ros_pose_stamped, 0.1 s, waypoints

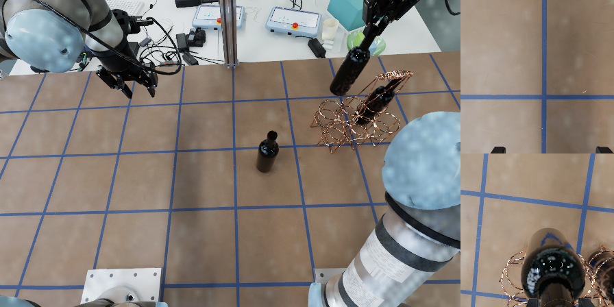R 727 -401 371, 0 0 -100, 14 -99 0, 30. L 578 251 326, 0 0 -100, 1 -100 0, 63. Camera 176 -16 792, 41 4 -91, -1 -100 -5
right_pose: {position: {x: 0.7267, y: -0.4015, z: 0.3706}, orientation: {x: -0.997, y: -0.072, z: 0.001, w: 0.002}}
right_gripper: {position: 0.0304}
left_pose: {position: {x: 0.5784, y: 0.2508, z: 0.3262}, orientation: {x: 1.000, y: 0.003, z: -0.001, w: 0.002}}
left_gripper: {position: 0.0629}

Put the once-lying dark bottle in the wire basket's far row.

right_pose: {position: {x: 0.6840, y: -0.4516, z: 0.3696}, orientation: {x: -0.997, y: -0.073, z: 0.002, w: 0.001}}
right_gripper: {position: 0.0000}
left_pose: {position: {x: 0.5789, y: 0.2511, z: 0.3259}, orientation: {x: 1.000, y: 0.004, z: 0.001, w: 0.002}}
left_gripper: {position: 0.0637}
